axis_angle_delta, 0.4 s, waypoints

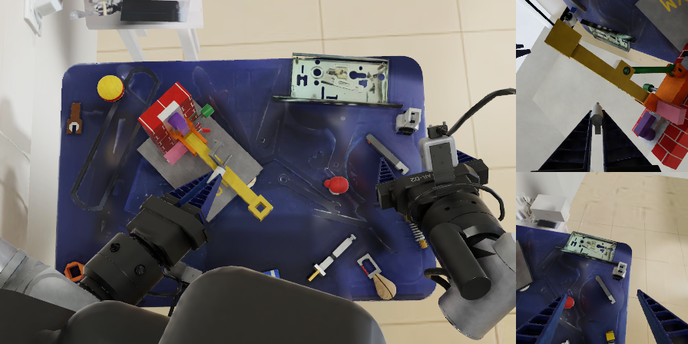R 400 -171 216, 66 36 -66, 50 -86 3, 92. L 279 109 218, 85 -41 -34, 17 81 -55, 14. Camera 138 -1 1166, 18 5 -98, 28 -96 0

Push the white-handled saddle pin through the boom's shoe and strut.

right position: 0.0 0.0 0.0; gripper: 9.2
left position: -2.7 2.1 -2.3; rotation: 0.75 -0.57 -0.34 16.8; gripper: 0.0
